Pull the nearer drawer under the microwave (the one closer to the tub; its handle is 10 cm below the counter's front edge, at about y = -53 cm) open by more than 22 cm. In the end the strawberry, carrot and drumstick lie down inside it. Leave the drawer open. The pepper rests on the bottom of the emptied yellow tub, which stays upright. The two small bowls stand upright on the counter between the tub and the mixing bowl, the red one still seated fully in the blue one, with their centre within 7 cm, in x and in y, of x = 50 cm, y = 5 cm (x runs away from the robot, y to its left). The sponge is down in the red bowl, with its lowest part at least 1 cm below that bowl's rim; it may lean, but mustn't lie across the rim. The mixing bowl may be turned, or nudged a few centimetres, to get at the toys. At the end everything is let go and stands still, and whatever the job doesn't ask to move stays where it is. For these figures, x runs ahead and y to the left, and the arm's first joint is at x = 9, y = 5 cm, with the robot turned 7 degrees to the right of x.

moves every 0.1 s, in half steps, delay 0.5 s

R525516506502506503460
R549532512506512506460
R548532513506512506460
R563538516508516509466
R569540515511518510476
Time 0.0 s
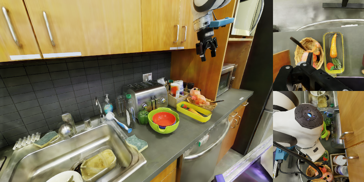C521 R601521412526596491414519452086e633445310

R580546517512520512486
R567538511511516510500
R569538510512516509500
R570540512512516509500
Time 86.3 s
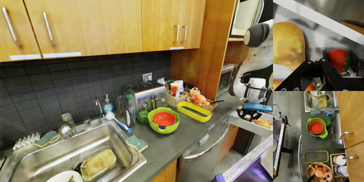C521 R706646432502600497415504552040e655489386

R490502511506498506490
R490502511506498506490
R490502511506498506490
R492500510506496506490
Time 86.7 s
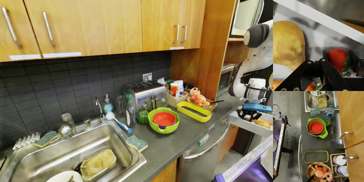C521 R706646433503600497415504552040e655490387

R495500508503498505490
R499498505
hold
R497498502
R496500500
R496500500
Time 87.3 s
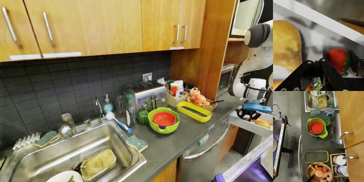C521 R705646434501600499414501552040e656490386

R496500500
R496500500501498502519
R496500500501498502519
R497500499501500502519
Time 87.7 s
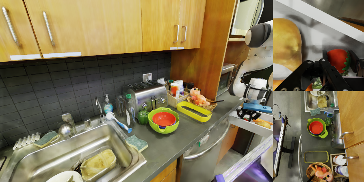C521 R705646434501600500414501552040e657490386

R497498499500500500512
hold
hold
hold
hold
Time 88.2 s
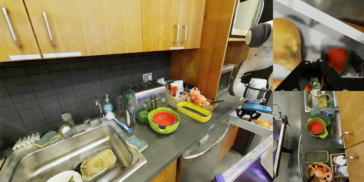C521 R705646434500600500414500551051e657490386

hold
hold
hold
hold
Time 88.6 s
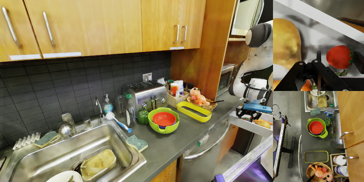C521 R705646434500600500414500551059e657490386

R499468498
R499438498
R500390496
R496350489
R473328479496500505500
R466364471494500506500
R451366464493500504500
R424380455491494505470
R399380448491490505470
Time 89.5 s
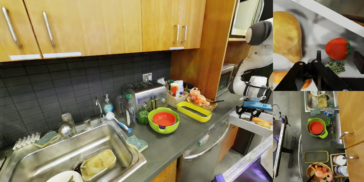C521 R706640437502600502414501551059e655486384

R372382446493486504473
R400410450493490504484
R393414445493490504494
R404428445493492504500
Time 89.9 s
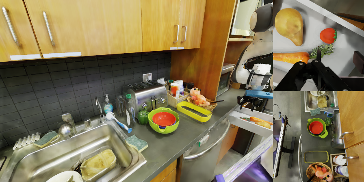C521 R704620438501600503413499549057e648472376

R407432446495492503500
R408434450495492503500
R428446454495494503500
R428450454495494503500
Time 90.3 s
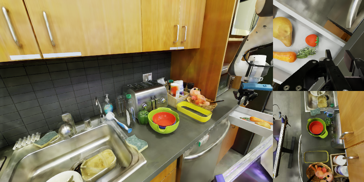C521 R689606436499600503409498541029e641461366

R427454453494494501500
R419454450494492501500
R430460458496494500500
R426460458496494500500
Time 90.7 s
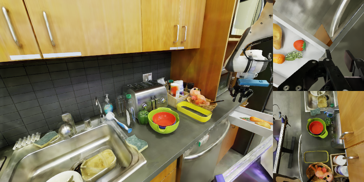C521 R675598433498600502406497535029e637454356

R422462456496494500500
R414462454496492500500
R428468457496494500500
R427470455496494500500
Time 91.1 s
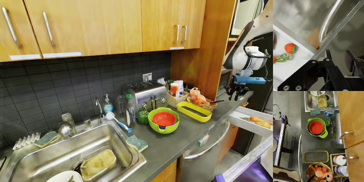C521 R664593430497600502404496529029e635450348

R424472455496494500500
R417472454496492500500
R430474458496494500500
R430476458497494499500
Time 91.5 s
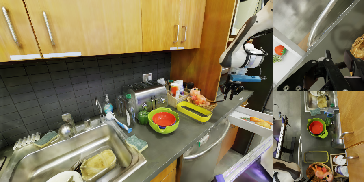C521 R653590427496600501403495523029e634448341

R429478456496494498500
R418480453496494498500
R433482458496496498500
R432482457496494498500
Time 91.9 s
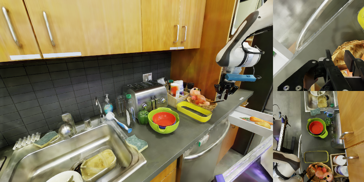C521 R641587424494600501402494518029e633446335

R432484457496494498500
R422484456496492498500
R436486459496496498500
R431486459496496500500
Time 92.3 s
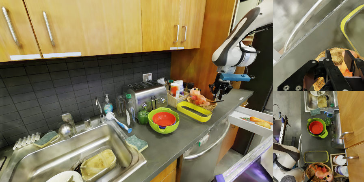C521 R628586420493600501401493512029e632445330

R429486459496496500500
R419486458496494500500
R433486461
R430486460496496500500
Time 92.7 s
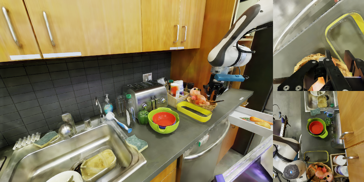C521 R617585417493600500400493506029e631445327

R427486460497496502500
R419486458497496502500
R433488461
R431488462497498499500
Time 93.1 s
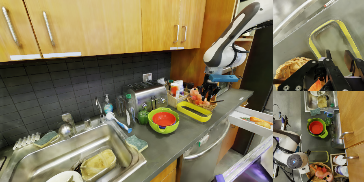C521 R605584413493600500400493500029e630445325

R427488464497496499500
R417488463497494499500
R431488471
R428486473498498501500
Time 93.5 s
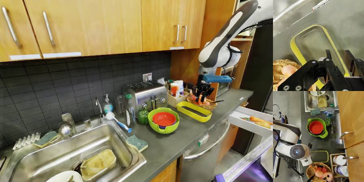C521 R594584410491600499401491494029e628444324

R425488475497496502500
R415488474497496502500
R428492480
R425494480497498499500
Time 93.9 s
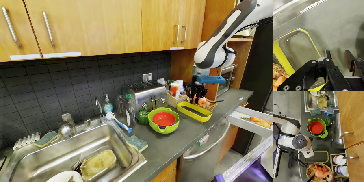C521 R582583405491600499401491489029e627444323

R420498480496496498500
R409498477495494499500
R423500481
R421502482495498499500
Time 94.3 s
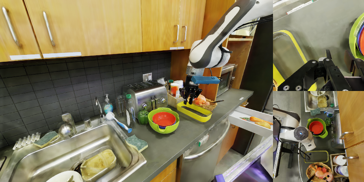C521 R571582401489599499402489483029e625445323

R420502480495496499500
R409500477495494499500
R423500481
R420502480495498499500
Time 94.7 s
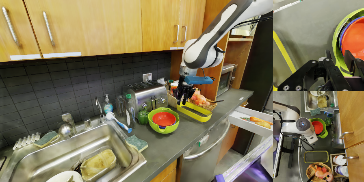C521 R559581397489599499403489478029e623445324

R418504479495496499500
R415504479496496498500
R424504482496496498500
R435512485496496498500
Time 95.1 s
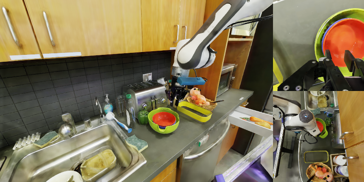C521 R548580394488599498405488472029e620445326

R448518491
R457520495498498497500
R461520498
R468518501500500496500
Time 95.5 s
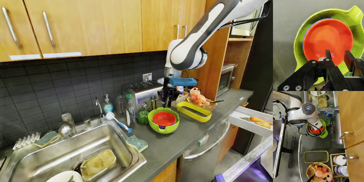C521 R536580390487599497406487467029e616446329

R472516503
R474514504501500497500
R477512504
R479512503502500496500
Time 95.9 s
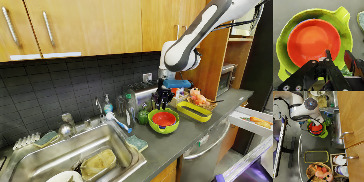C521 R528581387486599495408485464029e612447332

R480512505
R484510505
R490508506
R493506509
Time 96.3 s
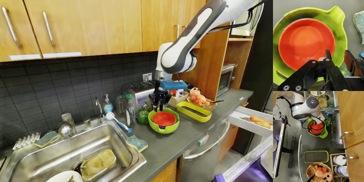C521 R525583386486599494409485462029e609449335

R496504509
R496504509
R498504508
R498504508
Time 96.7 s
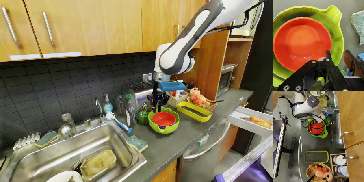C521 R522584386486599494409485461029e608449336

R498504508
R498504508
R498504508
R497504507
R498504504
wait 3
